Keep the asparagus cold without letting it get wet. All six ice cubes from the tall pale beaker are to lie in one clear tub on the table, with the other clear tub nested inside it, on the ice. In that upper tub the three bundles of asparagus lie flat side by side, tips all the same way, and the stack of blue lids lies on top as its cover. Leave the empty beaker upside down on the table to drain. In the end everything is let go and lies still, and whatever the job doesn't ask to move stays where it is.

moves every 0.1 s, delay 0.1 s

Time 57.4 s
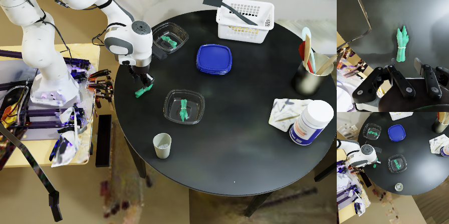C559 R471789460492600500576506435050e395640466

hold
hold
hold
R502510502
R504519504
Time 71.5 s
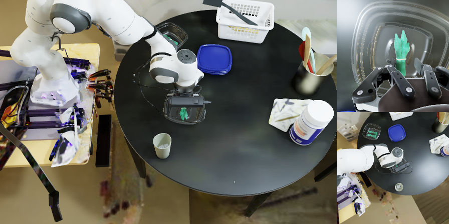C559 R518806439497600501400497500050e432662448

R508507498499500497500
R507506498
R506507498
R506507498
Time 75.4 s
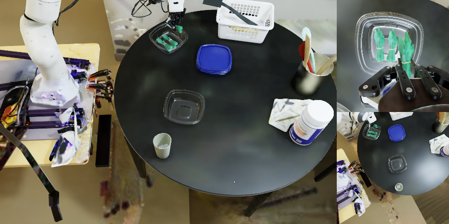C559 R513787547503600500569498572022e425659493

R499501498499506504490
R497501497500504504490
R495500498500503504490
R494500499500502504490
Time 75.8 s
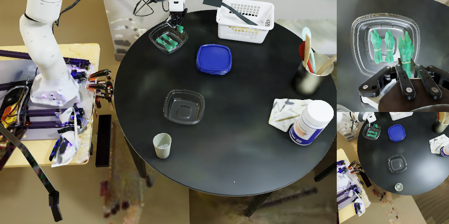C559 R514787547502600500572498570022e426660493

R495500500500502503490
R497500500
hold
hold
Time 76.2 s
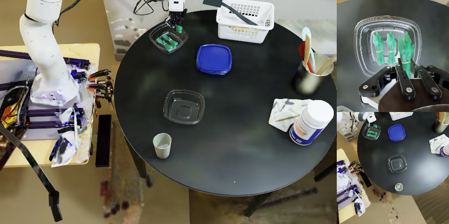C559 R512787546500600500573500568022e426660493

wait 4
R500507500
R499514500
R499526500
R500534501
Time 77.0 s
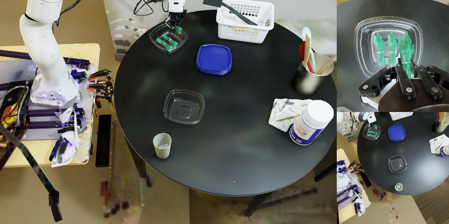C559 R512789546499600499573501568022e427661494

R502538502
R503538502
R504530502
R505522502
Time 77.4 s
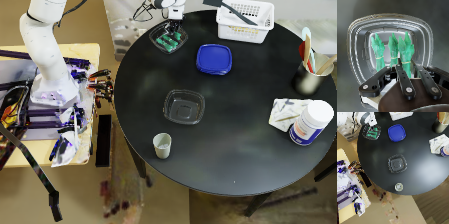C559 R511801546497600499573503568022e431665496

R505511502
R505504502
R505501502500500497490
R505500502500500497490
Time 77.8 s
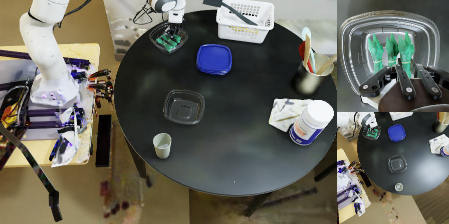C559 R511804546497600499573502568022e433667497

R504500501
R503500501
R502501500499499498514
R501501499499499499508
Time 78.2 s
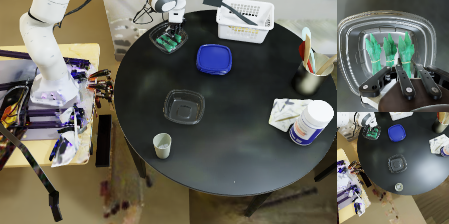C559 R512804547499600500574501568022e433667497

R500501498499499499508
R500501497
R500492497
R499483498
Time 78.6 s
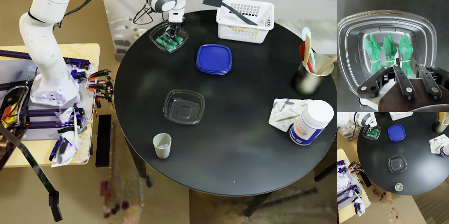C559 R512804547500600500573500568030e432667497

R498463491501501500500
R496443485503502500500
R491439460508507500500
R483443437513510501500
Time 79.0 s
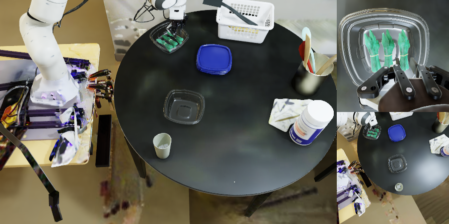C559 R515794545503600502575496566030e429662493

R476454417516512501540
R474463408519512499540
R471468408520512498540
R470470412520512497540
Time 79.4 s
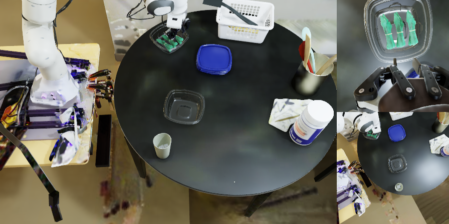C559 R514783520504598518584487552051e419652481

R471471415520512497536
R473472418520512497527
R475473419520512497519
R475474420521511499509
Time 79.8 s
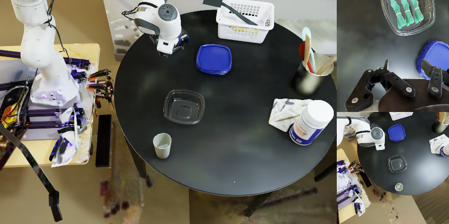C559 R509777492511593535591477534087e410645470

R477475421522511499500
R480476422523511499500
R482478424524510499500
R485480425524510499500
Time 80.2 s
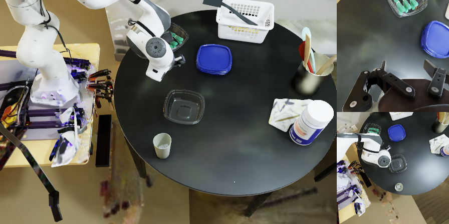C559 R504773468515586548595474518087e405643463

R490481425524510499500
R496484424525510500500
R499489422525509500500
R502494420525509500500
